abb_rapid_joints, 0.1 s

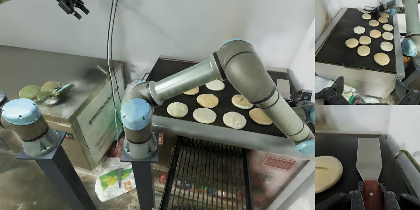R joints -3 -30 73 -150 -29 110, 324 -1036 162, 86 -20 -46, -22 -97 0, 29. L joints 78 -92 88 -94 -134 -99, 478 76 582, -6 -69 -72, -100 9 0, 87. Camera -530 -344 849, 76 5 -65, 4 -100 -2
T_ROB_R: MoveAbsJ [-3.2,-29.7,72.7,-150.3,-29.5,110.3], vmax, fine, tool0;
T_ROB_R: g_MoveTo 29.0;
T_ROB_L: MoveAbsJ [77.8,-92.1,88.5,-94.1,-133.5,-99.5], vmax, fine, tool0;
T_ROB_L: g_MoveTo 87.3;

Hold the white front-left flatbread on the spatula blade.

T_ROB_R: MoveAbsJ [-3.3,-31.0,73.1,-149.1,-30.0,109.8], vmax, fine, tool0;
T_ROB_R: g_MoveTo 0.0;
